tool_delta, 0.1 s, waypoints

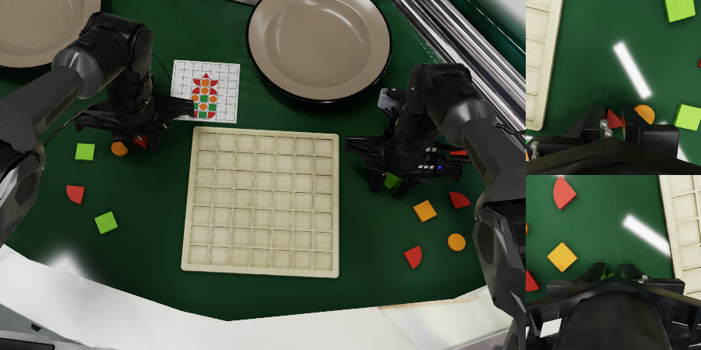R 230 851 318, -6 97 -24, -97 0 25, 18. L -135 850 379, 2 99 -14, -98 -1 -19, 17. Camera 865, 5 93 36, 100 -5 0

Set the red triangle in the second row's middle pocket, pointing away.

R474498493499492505499 L490501501503500487499
